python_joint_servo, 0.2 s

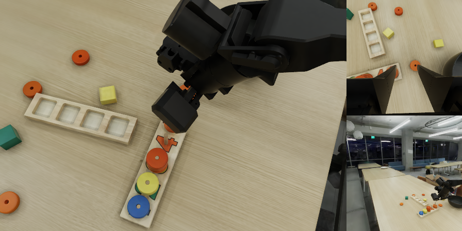R joints -17 115 92 -38 7 12, 468 -161 76, 43 -25 -87, -51 -86 0, 47. Camera 456 129 549, 4 -44 -89, -100 -9 -1
arm.servo_j([-0.292, 2.000, 1.606, -0.667, 0.115, 0.211])
arm.gripper.move(0.047)

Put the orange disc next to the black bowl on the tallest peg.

arm.servo_j([-0.279, 2.037, 1.640, -0.700, 0.188, 0.377])
arm.gripper.move(0.048)
